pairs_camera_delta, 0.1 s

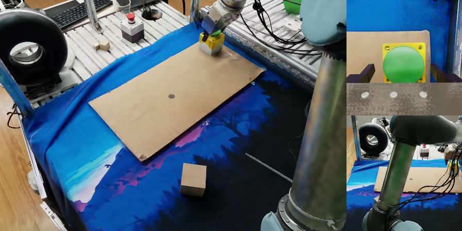R 156 -311 927, -21 41 89, 75 -52 42, 93. Camera 629, 2 -61 -79

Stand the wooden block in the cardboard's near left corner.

position x=-7 y=-3 z=-74 rotation rx=+0.0 ry=-0.6 rz=-1.9 grip=+2
